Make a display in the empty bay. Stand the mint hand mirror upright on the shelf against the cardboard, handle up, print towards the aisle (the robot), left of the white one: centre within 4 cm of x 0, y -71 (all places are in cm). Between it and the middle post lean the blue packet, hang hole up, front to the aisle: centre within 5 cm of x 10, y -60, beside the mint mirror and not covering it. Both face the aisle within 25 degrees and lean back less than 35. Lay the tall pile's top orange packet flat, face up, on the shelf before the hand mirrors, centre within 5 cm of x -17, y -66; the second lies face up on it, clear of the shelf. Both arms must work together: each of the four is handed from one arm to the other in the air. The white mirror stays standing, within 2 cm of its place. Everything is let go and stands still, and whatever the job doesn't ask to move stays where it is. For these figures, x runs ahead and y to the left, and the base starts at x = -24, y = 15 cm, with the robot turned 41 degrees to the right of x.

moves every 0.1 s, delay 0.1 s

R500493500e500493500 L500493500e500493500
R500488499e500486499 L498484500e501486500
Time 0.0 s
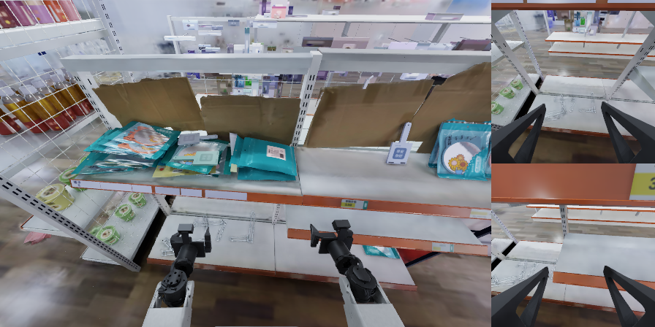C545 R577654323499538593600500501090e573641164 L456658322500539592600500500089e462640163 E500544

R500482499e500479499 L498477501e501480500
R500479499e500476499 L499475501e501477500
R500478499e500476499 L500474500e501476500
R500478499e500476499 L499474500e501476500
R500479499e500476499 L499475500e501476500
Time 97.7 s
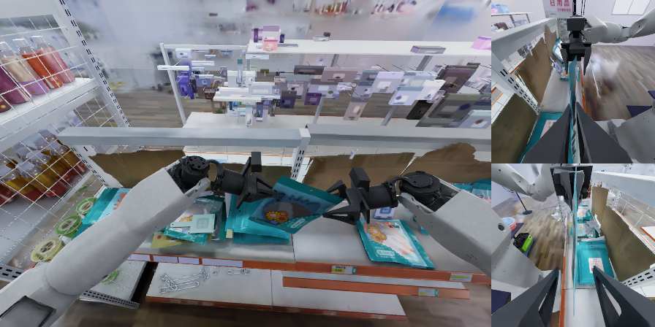C544 R551607313409542505508505600043e657607221 L519597316593535497498499400009e390619254 E500544

R500497501500500500460 L500498500
R501498500500500500479 L500498500
R500499499499500500491 L500498500
R500498500500500500491 L500498500
R500498500500500500491 L500498500
L500498499
R500498500 L500498499
R500498500 L500498500
L500498500
L500498500
R500498500 L500498500
L500498500
L500498500
L500498500
R500498500 L500498499
R500498500
R500498500 L500498500
L500498500
R500498500 L500498500
R500498500 L500498500
R500498500 L500498500
R500498500 L500498500
R500498500 L500498500
R500498500 L500498500
L500498500
R500498500 L500498500
R500498500 L500498500
R500498500 L500498501
R500498500 L500498500
R500498500 L500498500
R500498500 L500498500500500500537
R500498500 L500498501500500500537
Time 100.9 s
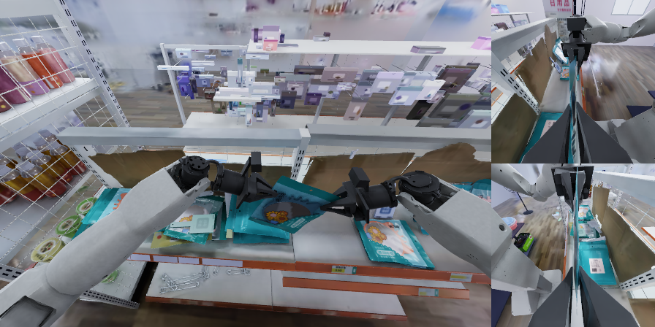C544 R550607313410542505507505600010e657607221 L519597316594535497497499400014e390619254 E500544

R500498500 L500498501500500500530
R500497500 L500499500500499500510
R500497500
R500497500
R500497500
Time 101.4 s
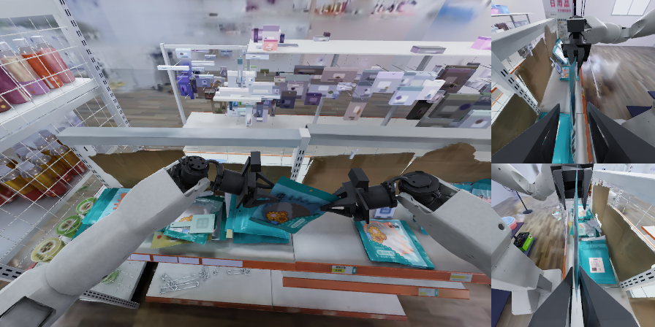C544 R550607313410543505508505600010e657607221 L519597316594535497498499400043e390619254 E500544

R500497500 L495496501
R500497500 L490494501
R502498500 L475492502499498500500
R505498499 L464491502498497499500
R511498498 L463503504493490495500e470485463
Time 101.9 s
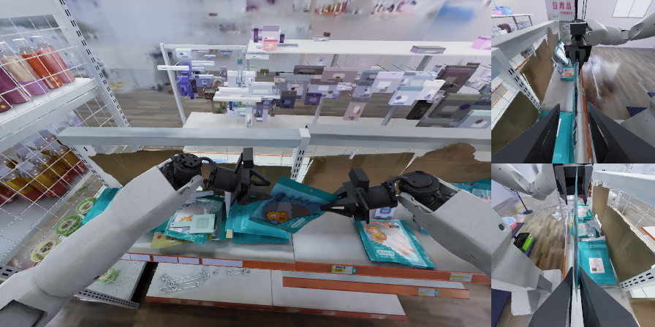C544 R551607313409542505508505600010e657607220 L511593318594533500501498400043e386617249 E500544

R516498496 L468515504489484492500e476494452
R523500495 L477523501488484491500
R517502496 L483521499489487492500e492506459
R519503495 L486519500489486491500e496508461
R512501496 L488516501491488493500
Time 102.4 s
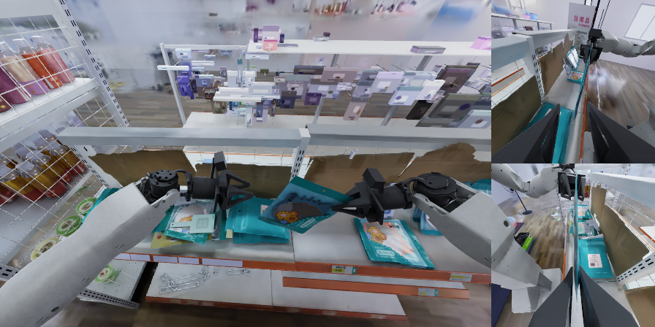C544 R559607312409542505508505600010e660603216 L501599321596522517521482404043e379616234 E500544

R520503501498500498491 L488517500491488493500
R514504503498500497491 L491514500493490494500
R523504507499501496491 L490514500492489493500
R516502504 L492511500493491494500
R521505509499501496491 L490512501492489493500
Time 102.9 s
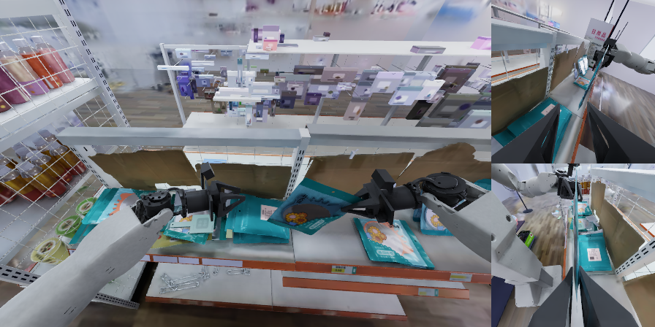C544 R568608313410544505508506599010e662599214 L495605322593515533536468413043e379620220 E500544

R513505507498500497491 L492512501493491495500
R519506512498500496491 L490514500492489492500
R514501509499501497491 L492511500494491494500
R519503514499501495491 L488514502491487492500
R524507519498501494491 L485520503488483490500
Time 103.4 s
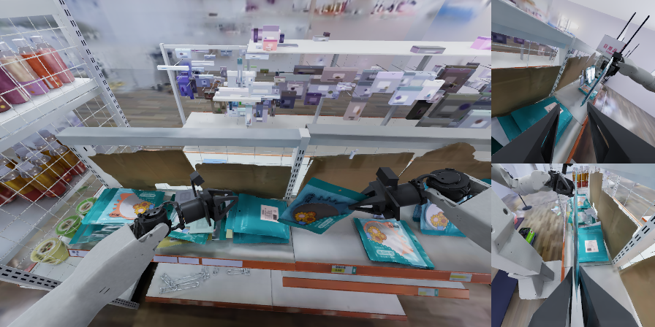C544 R575612317413548504510509599010e663596216 L490612324587510549547454425043e384625207 E500544

R530509524498501493491 L482522503487480487500
R532506527499502493491 L483526502486480486500
R531504526499502493491 L482525502486480486500
R530505525499502493491 L482524503487480487500e528513466
R530506525499502493491 L481522504487480487500e529512469
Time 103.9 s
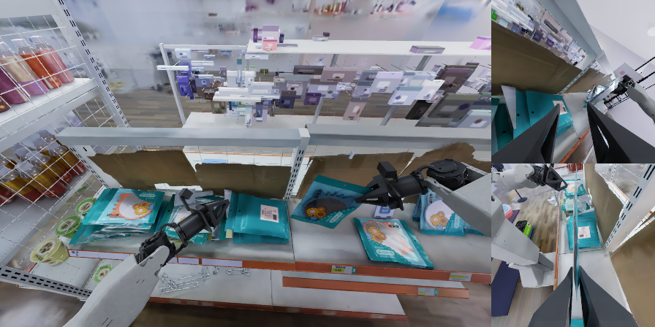C544 R588619328419558503513512598010e664593223 L480624327566507575556428458043e395633191 E500544

R530505525498501493491 L481521504487480487500
R529504525498501493491 L480521505487480487500
R529503526499502494491 L482522504487480487500
R524504525499502495491 L482522504487479487500
R519507521499502496491 L480521505488479487500
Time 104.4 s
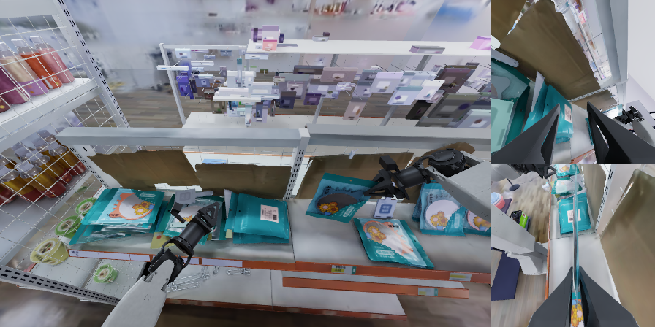C544 R603625339427568502516514598010e662594231 L470635330538515591548412495043e412640180 E500544

R513509519 L481521505488479487500
R510510516500500498491 L480521505487479487500
R507512515e495500514 L480522506487480487500
R505512514500501499491e496499513 L481520506488480487500
R504511514 L483518506490482489500
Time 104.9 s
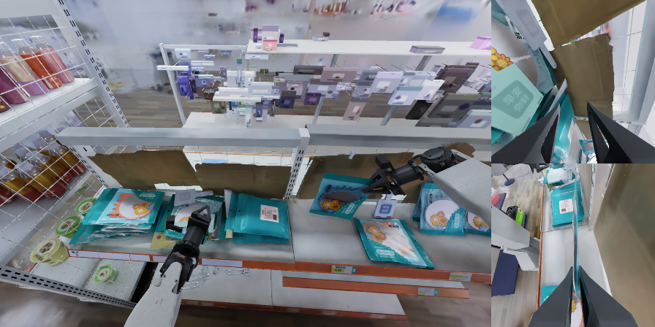C544 R607633345429570501516516597010e659597237 L460647332509532594524407529043e431647176 E500544

R504512514 L485514506491484489500
R500514512 L487513505492486491500
R498514510 L488511505493487493500
R499511508e496499509 L492507504495491495500
R499508508e498496509 L494504503496493495500e509501507
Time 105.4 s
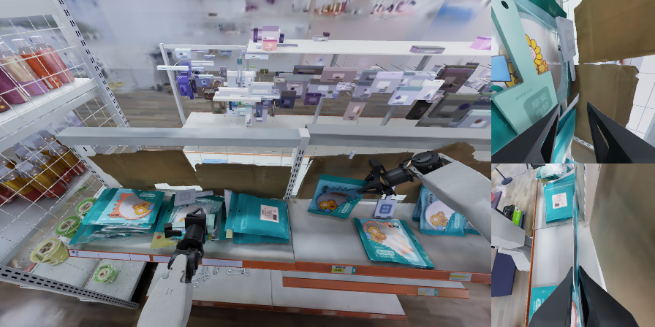C544 R608641350429570501517516597010e656600241 L454655334493544590502410544043e444651179 E500544

R501500507 L494502502497495497500
R502501505 L495502502498496498500
R503501503 L497500502
R503500502 L498499501
R502499501
